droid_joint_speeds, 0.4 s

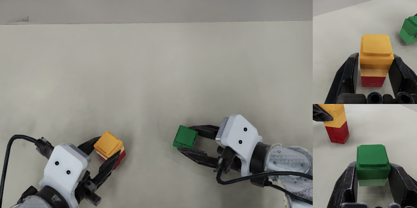R joints -19 -29 12 6 16 7 58, 290 -49 37, 31 88 -36, 94 -34 -2, 32. L joints 9 24 -7 -40 -15 36 -17, 264 78 61, 79 -52 -33, -55 -84 2, 32. Camera 84 -8 685, 38 2 -92, 6 -100 0

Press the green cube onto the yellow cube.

[0.13, 0.12, 0.01, -1.13, 0.16, 1.03, -0.66, 0.81, 0.00, 0.00, 0.00, 0.00, 0.00, -0.04, 0.00, 0.81]
